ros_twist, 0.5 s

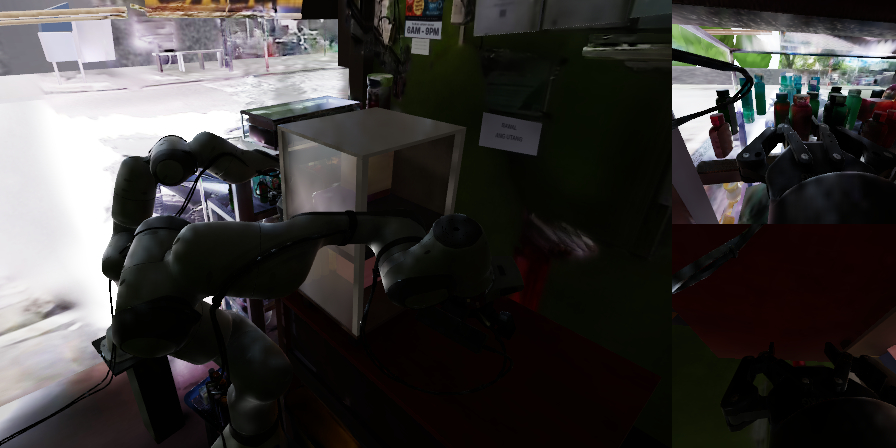R 348 -657 96, 50 0 -87, 2 100 1, 87. L 572 294 56, 22 98 0, 98 -22 0, 37. Camera -330 -889 677, 64 61 -46, 69 -72 0

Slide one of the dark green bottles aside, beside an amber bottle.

right_twist: {linear: {x: 0.000, y: 0.000, z: 0.000}, angular: {x: 0.00, y: 0.00, z: 0.00}}
right_gripper: {position: 0.087}
left_twist: {linear: {x: 0.000, y: 0.000, z: 0.010}, angular: {x: 0.00, y: 0.00, z: 0.00}}
left_gripper: {position: 0.000}
